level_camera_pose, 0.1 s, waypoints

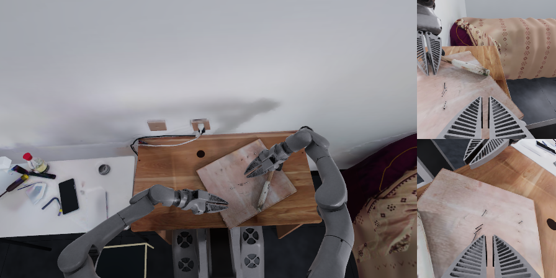R 178 1229 464, -61 77 -19, -60 -29 75, 11. L 64 1211 308, 84 54 1, 2 0 -100, 11. Camera 1302, -1 88 47, 100 1 0
R545807366439577481440471575011 L516803327584554501502500400011

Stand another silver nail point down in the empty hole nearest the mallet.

R546812361426565482472495596012 L516803327584554501501500400012
